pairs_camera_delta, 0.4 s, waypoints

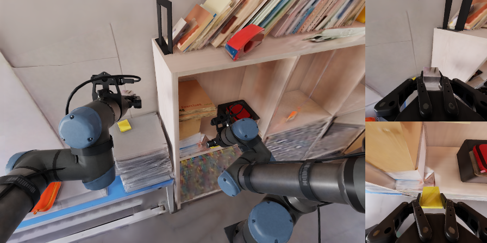R 151 104 943, -20 26 94, 92 -27 27, 56. L -189 -84 683, 6 -33 94, 100 4 -5, 40. Camera 993, 0 -72 -70

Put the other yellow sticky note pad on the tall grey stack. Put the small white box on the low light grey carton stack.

R: position x=-129 y=+48 z=-77 rotation rx=-1.0 ry=-1.7 rz=-1.8 grip=-17 | L: position x=-107 y=+85 z=+105 rotation rx=-0.1 ry=-7.6 rz=-7.4 grip=-16
